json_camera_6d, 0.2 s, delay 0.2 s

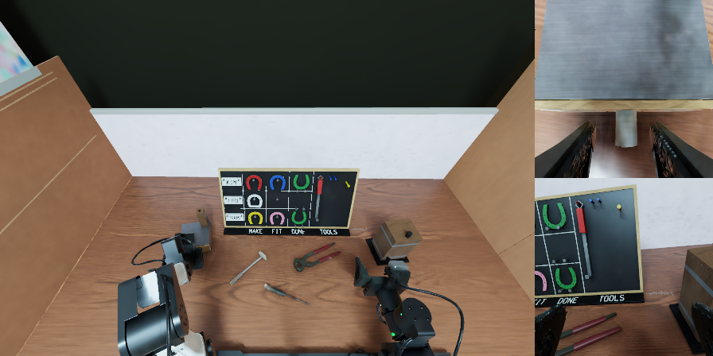R 321 253 667, -3 -66 75, 100 4 7, 94. L -285 297 852, -7 9 99, 99 -12 8, 40. Camera 849, -2 -70 -72
{"right": {"position": [0.321, 0.253, 0.667], "rotation": [0.076, -0.754, -0.653, 0.997, 0.041, 0.069], "gripper": 0.094}, "left": {"position": [-0.285, 0.297, 0.852], "rotation": [-0.127, -0.989, 0.078, 0.990, -0.121, 0.078], "gripper": 0.040}}

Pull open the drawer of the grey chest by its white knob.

{"right": {"position": [0.321, 0.253, 0.667], "rotation": [0.076, -0.754, -0.653, 0.997, 0.041, 0.069], "gripper": 0.094}, "left": {"position": [-0.285, 0.296, 0.853], "rotation": [-0.125, -0.989, 0.075, 0.989, -0.119, 0.082], "gripper": 0.026}}
